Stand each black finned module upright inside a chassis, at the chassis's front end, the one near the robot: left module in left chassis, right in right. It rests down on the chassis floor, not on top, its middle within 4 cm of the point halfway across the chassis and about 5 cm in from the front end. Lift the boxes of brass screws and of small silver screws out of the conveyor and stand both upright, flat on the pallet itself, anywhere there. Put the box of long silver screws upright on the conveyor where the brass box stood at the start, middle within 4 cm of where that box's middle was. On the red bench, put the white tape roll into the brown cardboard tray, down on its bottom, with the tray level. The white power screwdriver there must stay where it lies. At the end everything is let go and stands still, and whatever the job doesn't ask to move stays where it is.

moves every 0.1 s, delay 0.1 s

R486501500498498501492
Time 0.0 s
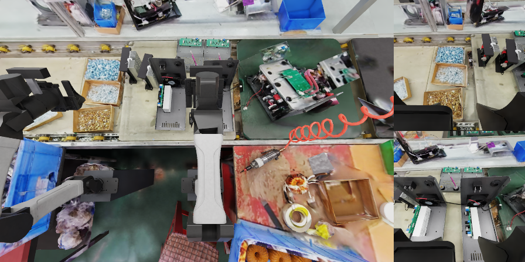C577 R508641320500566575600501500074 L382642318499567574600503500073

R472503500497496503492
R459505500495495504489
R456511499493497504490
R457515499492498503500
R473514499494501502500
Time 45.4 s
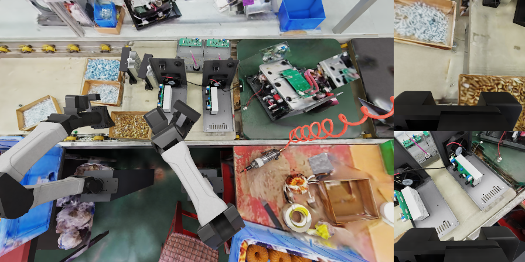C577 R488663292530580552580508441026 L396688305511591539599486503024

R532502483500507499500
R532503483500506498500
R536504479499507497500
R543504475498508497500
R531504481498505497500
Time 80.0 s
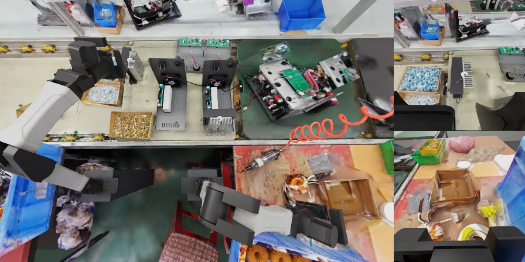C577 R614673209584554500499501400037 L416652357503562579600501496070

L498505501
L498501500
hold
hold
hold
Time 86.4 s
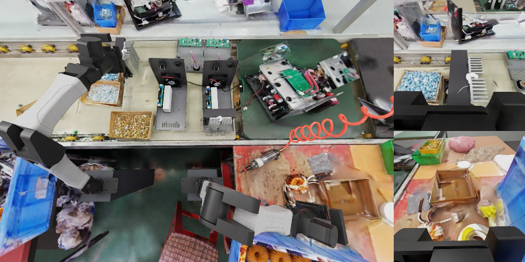C577 R614673209584554500499501400037 L414658368500560580600501499036

L500508499
L500508499
L500508499
L500508499
L500508499
L500508499
L500508499
L500503494498503500490
L500497488498505500490
L500484474497512500490
L500470459497518500490
L503456448498524500490
L504445448501526498490
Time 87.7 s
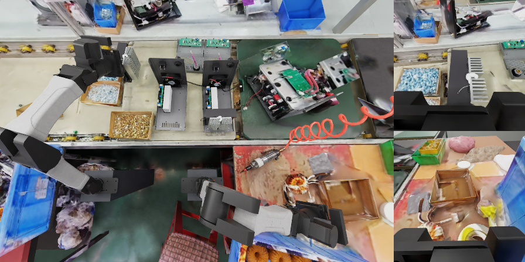C577 R614673209584554500499501400037 L414656360507565575599503488036

L508447448502528498490
L512458447501529498490
L517475450499528499490
L520487453497527499490
L519495460497523499490
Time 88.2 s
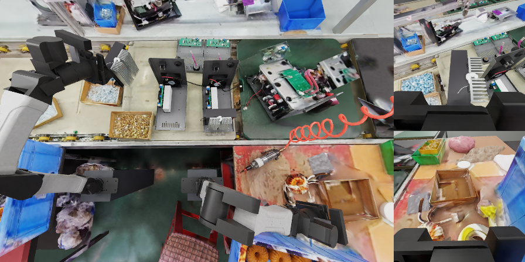C577 R614673209584554500499501400037 L416634341530563572591503459036

L523497459497523499490
L527496457497524498490
L527496458497523498490
L530496457498523497490
L531498457498523497490
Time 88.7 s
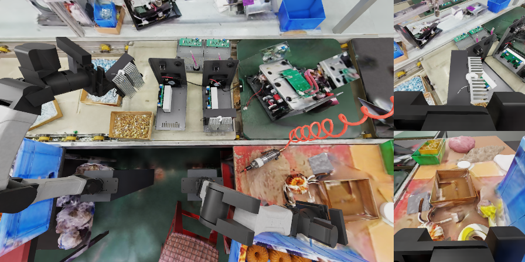C577 R614673209584554500499501400037 L423630328545564562579504439036

L529502458496522497490
L531506458496524497490
L534509458496526498490
L527511466495521498490
L528514468495523498490
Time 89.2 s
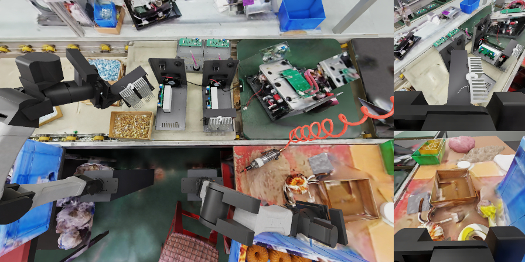C577 R614673209584554500499501400037 L433628316559563550562505422036

L529517471495525498490
L532524474495528499490
L535530476494531498490
L536542485493532499490
L535552493492533500490
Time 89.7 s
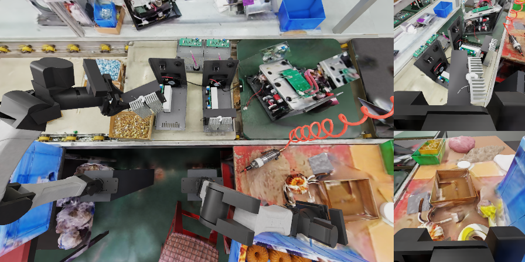C577 R614673209584554500499501400037 L443629309570562535539507408036

L532555500492531500490
L528549501493528498490
L524537500494524496490
L520521497495519494490
L517515495496515493490
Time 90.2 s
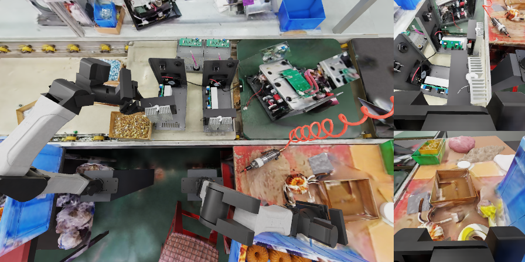C577 R614673209584554500499501400037 L450647312573568511511504401036

L514512493495511493490
L513513492494509493490
L511518490492508494490
L509522488491507495490
L508526487489507496490
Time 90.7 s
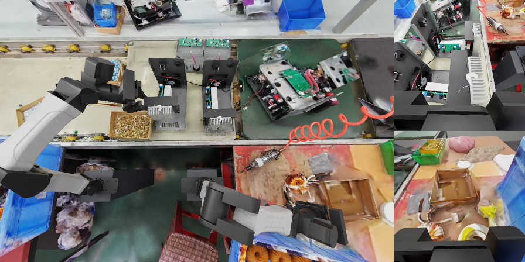C577 R614673209584554500499501400037 L453648315575565510505510401036

L507529485488507497490
L507530485488507497490
L506531485488506498490
L504530485487506498490
L503530485487505499490
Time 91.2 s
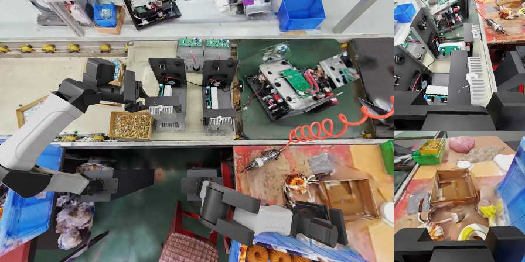C577 R614673209584554500499501400037 L454649315577563510502512401036

L503530484486505499490
L503530484486505500490
L503530484486504500490
L502529485487504500490
L501523488489502500490
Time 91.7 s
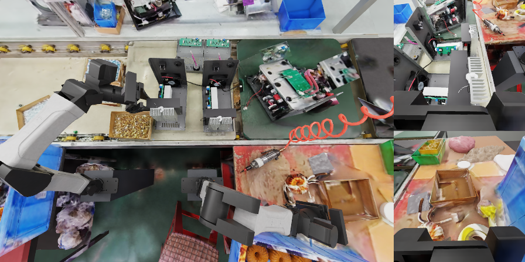C577 R614673209584554500499501400037 L455652314578563505500508400036

L500512493493501501490
L500512492493500501490
L499512493494500502490
L498512494494500502490
L498512494494500502490
L498512494494500502490
L498512494494499502490
